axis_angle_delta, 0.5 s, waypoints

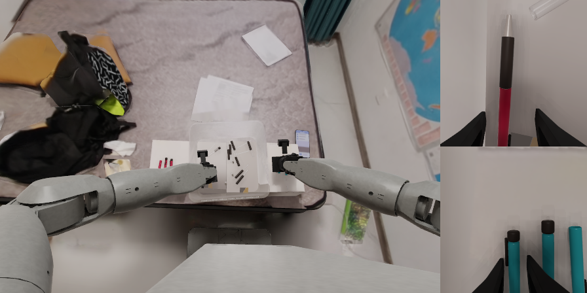R 458 -205 139, 31 1 -95, 5 -100 1, 21. L 391 136 143, 19 11 -98, 15 -99 -9, 45. Base. Head 0 68. Camera 160 58 1094, 37 1 -93, 2 -100 0

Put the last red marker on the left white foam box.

right position: -0.8 1.2 1.8; gripper: 2.3
left position: 0.1 -0.5 -0.3; rotation: 0.05 -0.19 -0.98 0.5; gripper: 0.0
head: 0.0 -0.4
